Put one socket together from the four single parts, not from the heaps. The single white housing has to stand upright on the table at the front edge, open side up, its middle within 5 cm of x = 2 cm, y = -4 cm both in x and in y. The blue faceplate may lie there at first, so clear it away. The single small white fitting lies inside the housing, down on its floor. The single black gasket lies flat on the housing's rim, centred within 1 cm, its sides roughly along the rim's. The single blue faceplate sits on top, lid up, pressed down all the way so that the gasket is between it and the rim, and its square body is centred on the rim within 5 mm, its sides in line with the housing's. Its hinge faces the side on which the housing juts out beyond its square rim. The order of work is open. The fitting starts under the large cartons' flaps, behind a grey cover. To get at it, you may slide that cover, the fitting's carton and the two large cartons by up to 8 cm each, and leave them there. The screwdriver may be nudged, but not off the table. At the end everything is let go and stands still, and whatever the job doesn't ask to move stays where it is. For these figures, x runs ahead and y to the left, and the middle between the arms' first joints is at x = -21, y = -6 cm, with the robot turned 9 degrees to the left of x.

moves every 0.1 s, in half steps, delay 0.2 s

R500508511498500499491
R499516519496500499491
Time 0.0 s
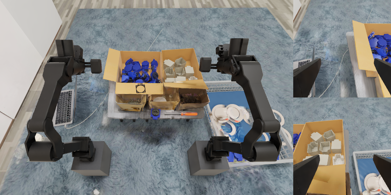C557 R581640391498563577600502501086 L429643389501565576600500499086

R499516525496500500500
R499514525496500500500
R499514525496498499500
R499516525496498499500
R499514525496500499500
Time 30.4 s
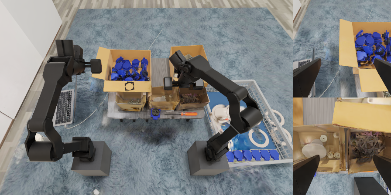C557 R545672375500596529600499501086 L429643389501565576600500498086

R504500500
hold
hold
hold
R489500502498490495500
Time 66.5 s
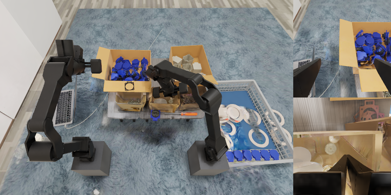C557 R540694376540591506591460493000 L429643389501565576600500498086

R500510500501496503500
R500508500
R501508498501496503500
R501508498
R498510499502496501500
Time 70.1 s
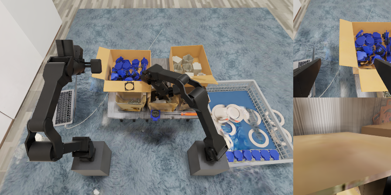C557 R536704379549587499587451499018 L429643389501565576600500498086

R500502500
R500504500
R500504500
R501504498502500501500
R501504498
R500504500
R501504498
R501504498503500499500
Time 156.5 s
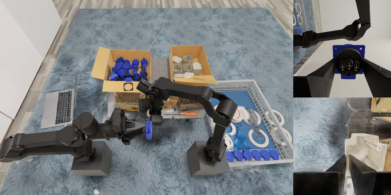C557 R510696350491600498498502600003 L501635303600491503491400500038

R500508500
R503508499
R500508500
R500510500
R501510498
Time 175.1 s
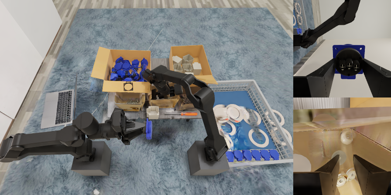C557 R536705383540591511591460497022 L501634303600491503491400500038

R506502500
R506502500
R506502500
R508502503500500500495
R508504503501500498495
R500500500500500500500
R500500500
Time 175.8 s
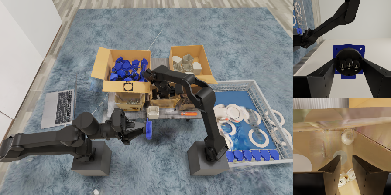C557 R537705383540591511591460497014 L501634303600491503491400500038

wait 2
R503500499
R504500500
R506502500499500497500
R506502500
R504500501
R506500502
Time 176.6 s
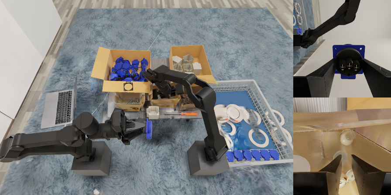C557 R538705383540591510591460497015 L501634303600491503491400500038

R506500500
R508502501499500497500
R508500501500500496496
R506500502
R506502502
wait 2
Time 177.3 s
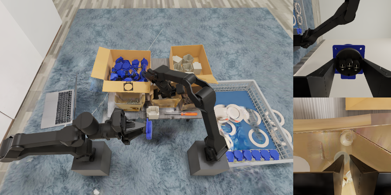C557 R539705384542590510591458498009 L501634303600491503491400500038

hold
R500496500
R499494497
R496492499501500503513
R492492497500500504513
R494496498500500504506
R492498497
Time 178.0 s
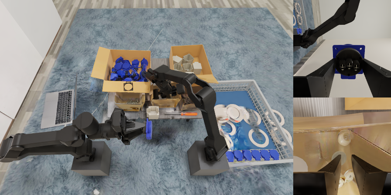C557 R539704383541590510591459498023 L501634303600491503491400500038

R492498499
R491498501
R491498501
R492498499
R492498499
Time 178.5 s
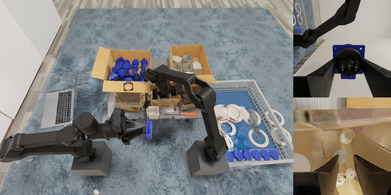C557 R538704383540591510592460498023 L501634303600491503491400500038

R492498499
R491498501
R491498501
R490500498
R490500498
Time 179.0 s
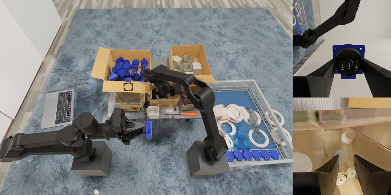C557 R536704383540591511591460498023 L501634303600491503491400500038

R492500499
R496500500
hold
hold
hold
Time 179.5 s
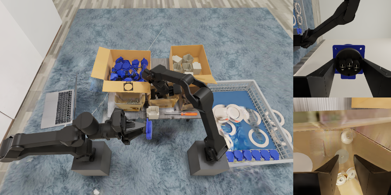C557 R535704383540591511591460498024 L501634303600491503491400500038

hold
R500498500500500500506
R503498499500502500506
R503496497501500498509
R503496497501500498505
R503496499500500500505
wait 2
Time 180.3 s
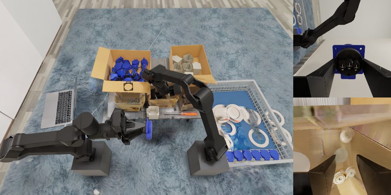C557 R535704383541591511591459497033 L501634303600491503491400500038

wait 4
R500500500
R498502499
R498502499
R496502500
R496504499
R496504500
R498504499
R498504499
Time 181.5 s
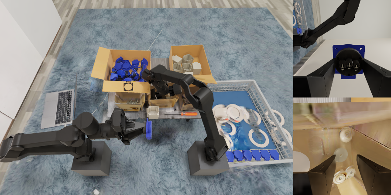C557 R535704382541591511591459497033 L501634303600491503491400500038

R497506501
R496504499
R496504499
R497504501
R497504501
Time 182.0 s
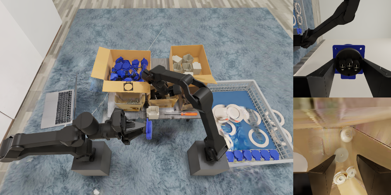C557 R534704382541591511591459497033 L501634303600491503491400500038

R500500500
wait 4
R500498500
R500498500500500500506
R500498500500500500506
hold
hold
hold
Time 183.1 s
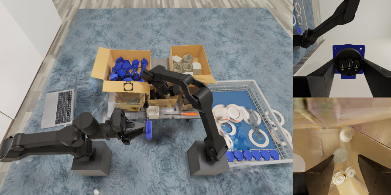C557 R534704382541591510591459497037 L501634303600491503491400500038

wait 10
R500502500
hold
R498502499
R498504499
hold
R500504500
hold
hold
R500500500
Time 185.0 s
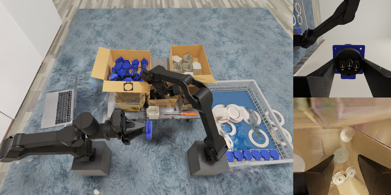C557 R534704382541591511591459498037 L501634303600491503491400500038

hold
hold
hold
hold
R500502500
R498502499
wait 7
R500498500
R500500500500500500495
R500500500500500500495
R499500502500500500493
hold
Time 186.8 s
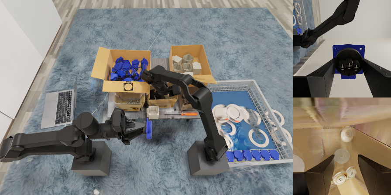C557 R534705382541591510591459498029 L501634303600491503491400500038

hold
R500502500
R502502501500500500494
R500502500500500500494
hold
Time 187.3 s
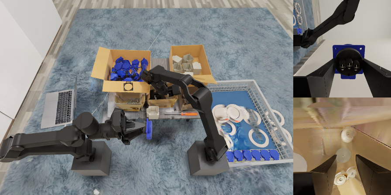C557 R534705382541591510591459498025 L501634303600491503491400500038

hold
hold
R500502500
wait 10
R500500500500500500495
R500500500500500500495
R500502500500500500494
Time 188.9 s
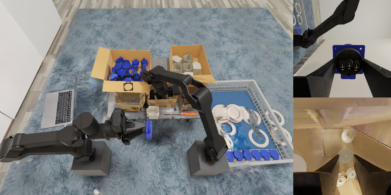C557 R534705382541591510591459498021 L501634303600491503491400500038

hold
hold
hold
hold
hold
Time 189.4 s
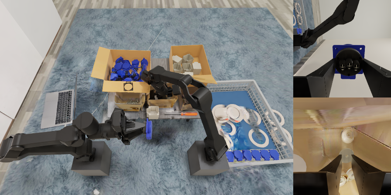C557 R534705382541591510591459498014 L501634303600491503491400500038

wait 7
R500500500
R503500499
R504500500500500500505
R504498500500500500505
R504498500500500500506
hold
R504498500500500500506
R504498500500500500505
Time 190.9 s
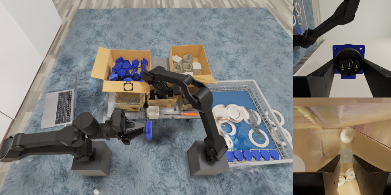C557 R534705382541591511591459497019 L501634303600491503491400500038

R503498499500500500505
hold
hold
hold
hold
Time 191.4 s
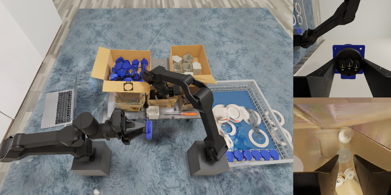C557 R535705382541591511591459497023 L501634303600491503491400500038

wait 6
R497500501
hold
R497500501
R496500500
hold
R496500500
hold
hold
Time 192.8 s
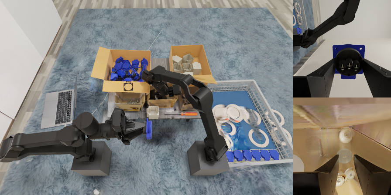C557 R534705382541591511591459497023 L501634303600491503491400500038

hold
hold
hold
hold
hold
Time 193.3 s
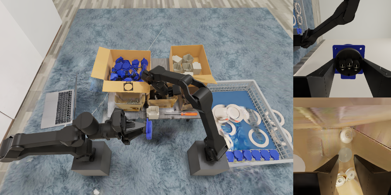C557 R534705382541591511591459497024 L501634303600491503491400500038

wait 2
R502498501
R500496500
R503496499
R504498500
R504500500
R504500500
R504502500
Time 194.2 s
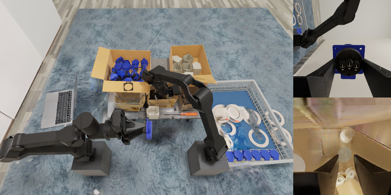C557 R534705382541591511591459497024 L501634303600491503491400500038

hold
R500502500
R500502500
hold
hold
